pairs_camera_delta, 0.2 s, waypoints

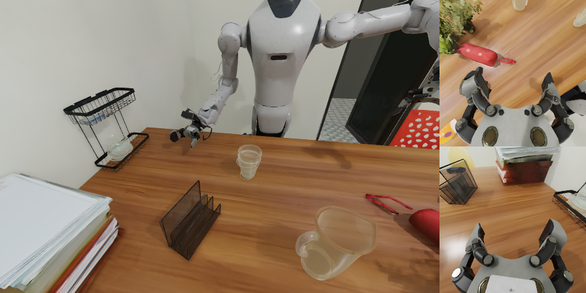R -189 -15 828, -50 64 -58, -86 -30 41, 120. L 588 -73 513, -42 90 13, -68 -41 61, 113. Camera 565, -4 -81 -58

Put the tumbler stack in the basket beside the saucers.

R: position x=+34 y=+3 z=-6 rotation rx=+0.7 ry=-5.6 rz=-4.3 grip=-1 | L: position x=+0 y=+0 z=+0 grip=+1
